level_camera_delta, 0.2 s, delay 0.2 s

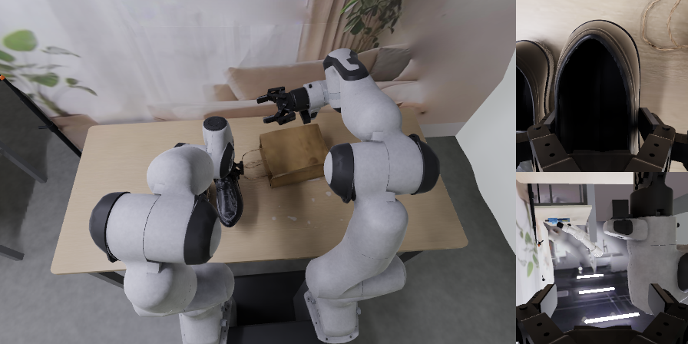R 6 774 688, -96 13 -23, 23 -4 -97, 85. L -128 1013 560, 1 100 -1, 99 0 15, 68. Camera 1157, -1 86 50, 100 1 0

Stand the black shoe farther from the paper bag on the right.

R500500500 L499574484501500501460
